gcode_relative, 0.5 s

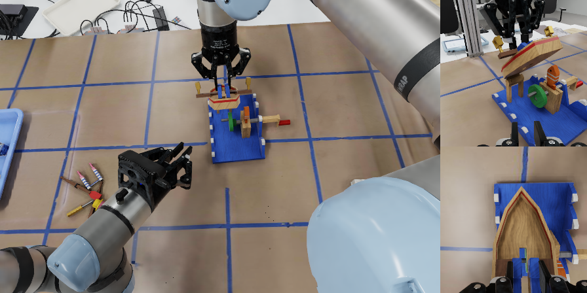R 638 -3 171, -22 -1 -98, 6 -100 0, 29. L 468 91 153, 79 -44 -42, -49 -87 0, 21. Camera 226 -16 698, 41 4 -91, -2 -100 -5

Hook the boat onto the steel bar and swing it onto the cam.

T1 G91 G1 X-22.0 Y-1.2 Z-9.5 A0.7 B-14.4 C0.0 S0.0
T2 G91 G1 X0.0 Y0.0 Z0.0 A0.0 B0.0 C0.0 S20.3
